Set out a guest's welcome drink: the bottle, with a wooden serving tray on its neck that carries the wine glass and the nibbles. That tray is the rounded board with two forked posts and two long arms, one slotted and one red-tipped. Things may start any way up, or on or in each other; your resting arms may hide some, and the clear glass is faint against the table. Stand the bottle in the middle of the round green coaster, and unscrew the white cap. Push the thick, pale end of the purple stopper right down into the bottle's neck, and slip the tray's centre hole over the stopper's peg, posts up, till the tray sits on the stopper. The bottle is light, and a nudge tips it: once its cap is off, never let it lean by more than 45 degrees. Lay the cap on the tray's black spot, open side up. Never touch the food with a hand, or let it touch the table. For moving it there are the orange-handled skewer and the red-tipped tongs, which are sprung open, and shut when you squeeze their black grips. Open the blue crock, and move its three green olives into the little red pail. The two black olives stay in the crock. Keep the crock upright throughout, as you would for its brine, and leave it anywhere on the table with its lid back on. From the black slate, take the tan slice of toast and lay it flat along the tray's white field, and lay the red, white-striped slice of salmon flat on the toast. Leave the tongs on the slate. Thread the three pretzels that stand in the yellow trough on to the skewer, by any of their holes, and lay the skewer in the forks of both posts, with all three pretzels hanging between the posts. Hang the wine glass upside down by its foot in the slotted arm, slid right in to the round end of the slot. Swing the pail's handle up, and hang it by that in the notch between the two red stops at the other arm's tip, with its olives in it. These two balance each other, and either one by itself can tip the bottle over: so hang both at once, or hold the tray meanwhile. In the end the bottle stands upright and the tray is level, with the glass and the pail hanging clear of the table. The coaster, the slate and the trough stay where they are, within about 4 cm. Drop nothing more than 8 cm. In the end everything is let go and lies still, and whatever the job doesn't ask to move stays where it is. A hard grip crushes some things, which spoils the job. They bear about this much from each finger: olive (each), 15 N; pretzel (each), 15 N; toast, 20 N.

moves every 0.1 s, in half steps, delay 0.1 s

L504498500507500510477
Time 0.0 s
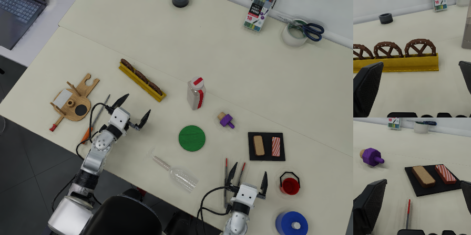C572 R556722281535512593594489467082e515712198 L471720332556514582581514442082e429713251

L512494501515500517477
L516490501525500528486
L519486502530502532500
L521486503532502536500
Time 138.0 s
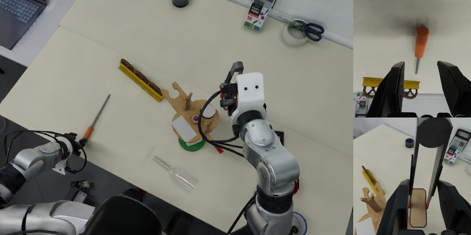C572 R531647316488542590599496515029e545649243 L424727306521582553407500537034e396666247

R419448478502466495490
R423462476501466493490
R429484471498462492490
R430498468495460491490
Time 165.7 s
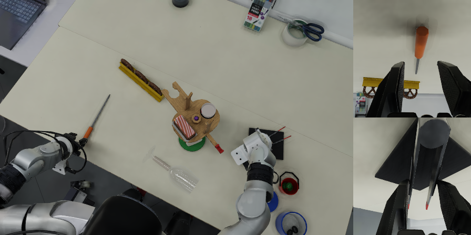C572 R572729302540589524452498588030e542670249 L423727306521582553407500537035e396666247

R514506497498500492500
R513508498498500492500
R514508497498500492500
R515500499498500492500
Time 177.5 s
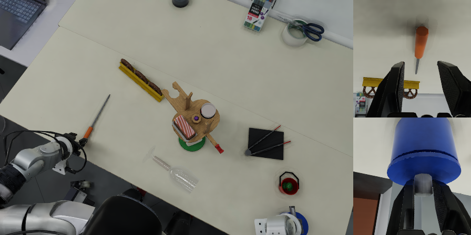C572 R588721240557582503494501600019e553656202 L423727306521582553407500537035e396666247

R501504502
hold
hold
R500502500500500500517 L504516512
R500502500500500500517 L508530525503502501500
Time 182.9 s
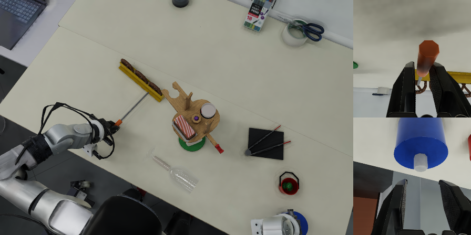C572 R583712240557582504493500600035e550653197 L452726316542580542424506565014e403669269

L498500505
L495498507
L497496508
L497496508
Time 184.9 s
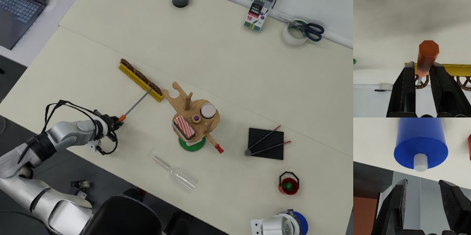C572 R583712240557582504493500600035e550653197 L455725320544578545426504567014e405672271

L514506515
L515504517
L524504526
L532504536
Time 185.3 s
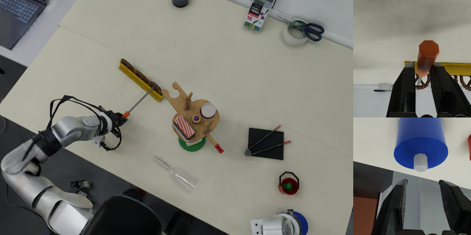C572 R583712240557582504493500600035e550653197 L458726324544578545426504567014e408676274

L536504540
L532508542
L534508541
L536508540496498502490e546496537
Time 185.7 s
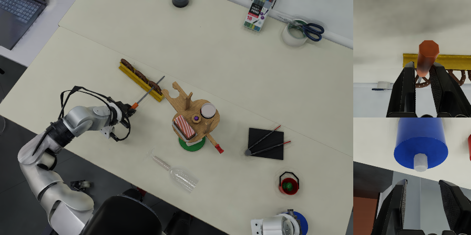C572 R583712240557582504493500600035e550653197 L464725330544577545425504567014e414680280

L534506541e546490537
L535508538
L527510522
L519502520
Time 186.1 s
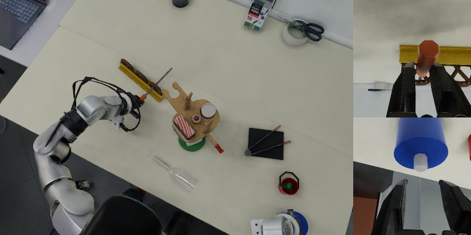C572 R583712240557582504493500600035e550653197 L472726339543578545425504566014e423679286

L519494520
L520480512e516472514
L512470505e505464511
L507466496
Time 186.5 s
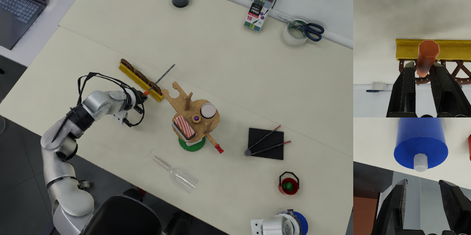C572 R583712240557582504493500600035e550653197 L473724342542578546424502565014e426678289

L515466490498504496490
L514472493
L513482495
L514488497
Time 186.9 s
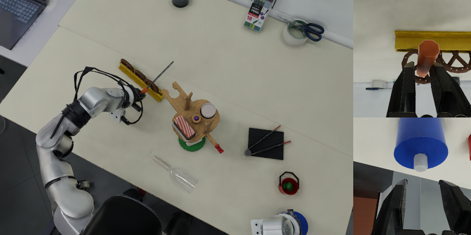C572 R583712240557582504493500600035e550653197 L472721342541579545424502565014e425674289

L514488497
L514488497
L514488497
L509490500
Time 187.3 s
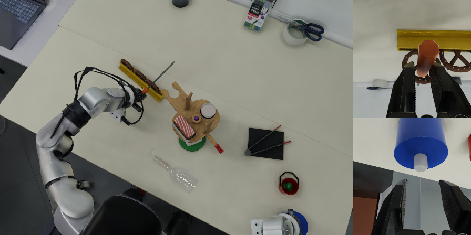C572 R583712240557582504493500600035e550653197 L473720342542579545425503566014e425674289

L506494499
L504498500
hold
hold
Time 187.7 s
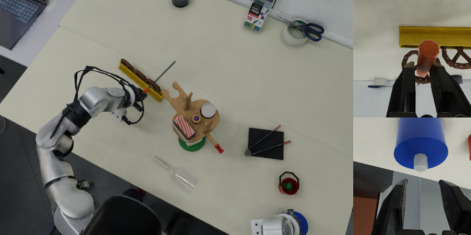C572 R583712240557582504493500600035e550653197 L474719342543578545425503566014e425673289

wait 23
L486490487
L476480474
L453482470498500496490
L440492470
L458496483
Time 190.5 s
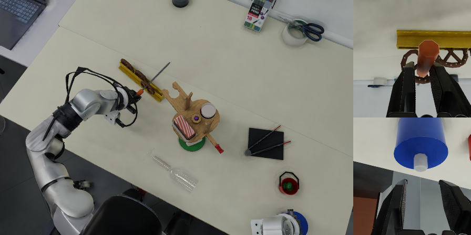C572 R583712240557582504493500600035e550653197 L467717338542579545424503565014e420671286

L461494484500502491490
L449498483498500487490
L435498483498498487490
L442500482500500487490
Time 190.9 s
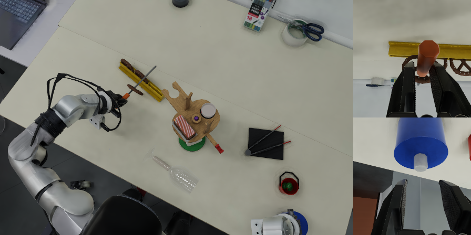C572 R583712240557582504493500600035e550653197 L456718335544578544424506565014e412668280

L445506481501500488490
L445508481500500491490
L470502489501500493490
L475510490500500500490
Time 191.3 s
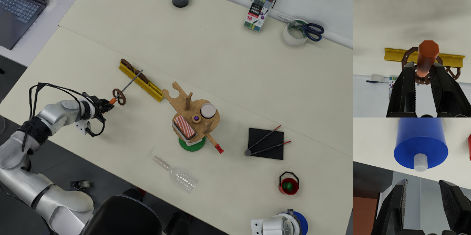C572 R583712240557582504493500600035e550653197 L447720332548576544424511565014e408664275

L476520488499500507490
L470524486500500509490
L474520489501502511490
L474518493501502511490
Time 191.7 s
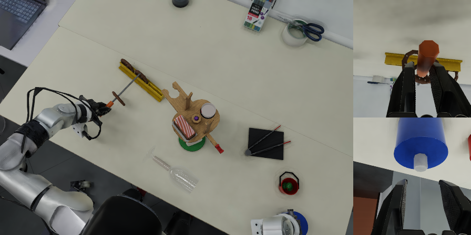C572 R583712240557582504493500600035e550653197 L445722330549576543425511565014e407663273

L476516492500500509490
L475518490500500509490
L478516491500500509490
L476516492500500509490
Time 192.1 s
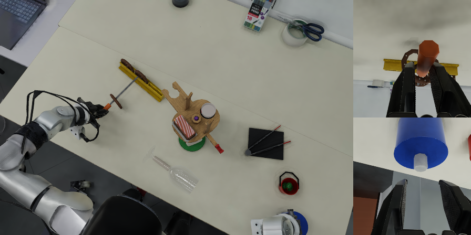C572 R583712240557582504493500600035e550653197 L442724329547577543425508566014e406663273

L479512495499500507490
L482508496499498507490
L486506498
L487506497
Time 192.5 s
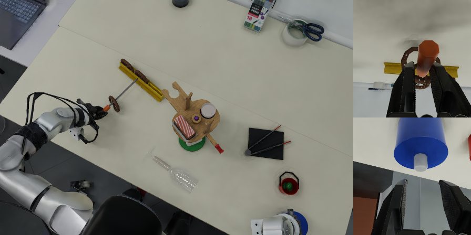C572 R583712240557582504493500600035e550653197 L441725328546578543426507567014e406663273

L487504497
L489504496
L489504496
L493504499
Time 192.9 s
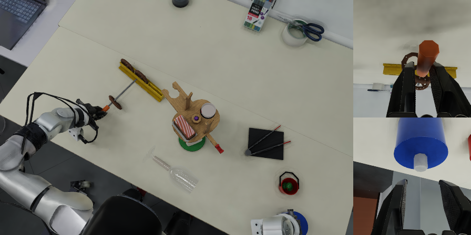C572 R583712240557582504493500600035e550653197 L441726328545578543426506567014e406663272

L496502500
hold
hold
hold
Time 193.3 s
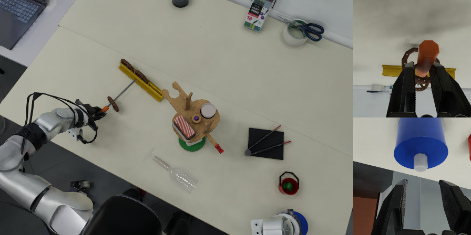C572 R583712240557582504493500600035e550653197 L440726328544579543425506566014e406662272

hold
hold
hold
hold
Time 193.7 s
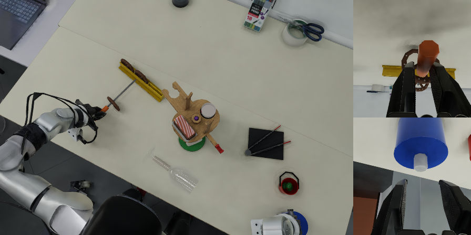C572 R583712240557582504493500600035e550653197 L440726328544579543425505566014e406662272

hold
hold
hold
hold
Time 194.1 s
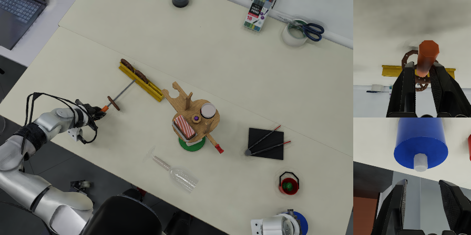C572 R583712240557582504493500600035e550653197 L440726328544579543425505566014e406662272

hold
hold
hold
hold
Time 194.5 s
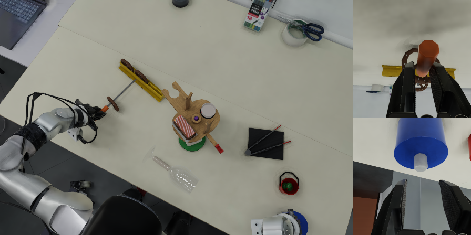C572 R583712240557582504493500600035e550653197 L440726328544579543425505566014e406663272

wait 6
L505500504
L509502509502500499490
L513502516
L514498520
L515496521
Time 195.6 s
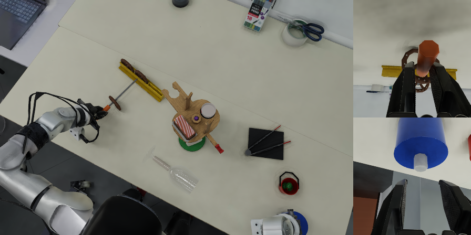C572 R583712240557582504493500600035e550653197 L441727329544579543425506566014e407664273

L515496521
L515496521
L518496522
L525496532
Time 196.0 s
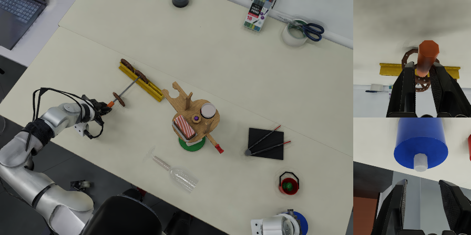C572 R583712240557582504493500600035e550653197 L444727333544579543425505566014e409668276

L534496541
L537498546
L534500545
L533500544
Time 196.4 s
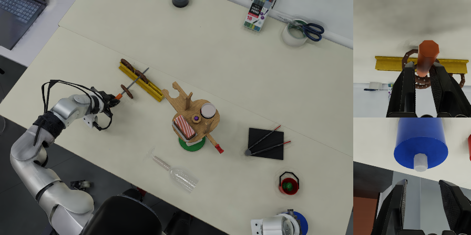C572 R583712240557582504493500600035e550653197 L451726340545578544426505567014e414672281

L532500545498500501490e550498537
L519500529e535490525
L514502522
L520504517
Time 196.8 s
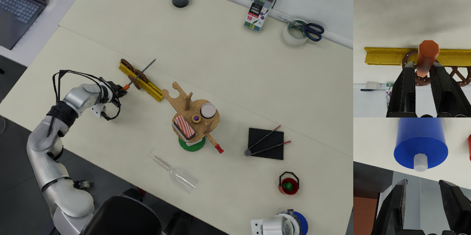C572 R583712240557582504493500600035e550653197 L456726347543579544425504567014e421673287

L523482515
L507466510
L501458502
L506456499e496460500
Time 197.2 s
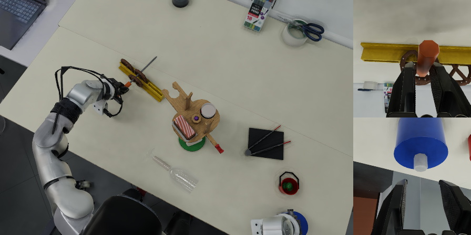C572 R583712240557582504493500600035e550653197 L457724349543579544424505565014e424672289

L510468497e498468501
L509486495
L508502494
L511496499
